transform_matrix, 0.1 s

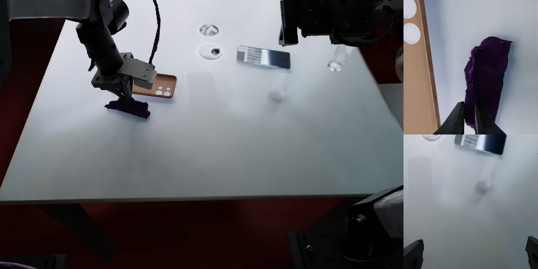R 299 -239 263, 47 -1 -88, -1 -100 1, 88. L 393 110 34, -8 -21 -97, -96 27 3, 9. Camera -88 3 566, 55 -10 -83, -10 -99 5
right matrix: 0.881 -0.006 0.472 0.299 -0.003 -1.000 -0.008 -0.239 0.472 0.006 -0.881 0.263; gripper: 0.088
left matrix: -0.256 -0.963 -0.083 0.393 -0.941 0.268 -0.208 0.110 0.223 0.025 -0.974 0.034; gripper: 0.009

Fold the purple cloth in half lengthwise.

right matrix: 0.881 -0.007 0.473 0.299 -0.002 -1.000 -0.010 -0.240 0.473 0.007 -0.881 0.263; gripper: 0.090
left gripper: 0.048
